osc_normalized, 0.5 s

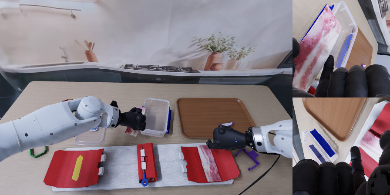R 405 -309 88, 18 -7 -98, -37 -93 0, 43, tips -5 -131 204, -7 -184 195, -10 -146 111, 0 -145 100, 18 -139 91. L 516 36 111, 50 0 -86, -7 -100 -4, 55, tips 3 114 209, 7 179 202, -2 137 116, 12 137 103, 26 136 94. Camera 84 -9 698, 69 0 -72, -1 -100 0

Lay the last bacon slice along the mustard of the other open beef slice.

[0.195, -0.153, 0.001, 0.049, 0.048, -0.375, 0.17, 0.007, -0.007, -0.003, 0.004, 0.006, -0.003, 0.000, 0.000, 0.000, 0.000, 0.000, 0.000, 0.000, 0.000, 0.000, -0.254, 0.356, 0.001, -0.007, 0.000, 0.032, 0.03, 0.000, 0.000, 0.000, 0.000, 0.000, 0.000, 0.000, 0.000, 0.000, 0.000, 0.000, 0.000, 0.000, 0.000, 0.000]
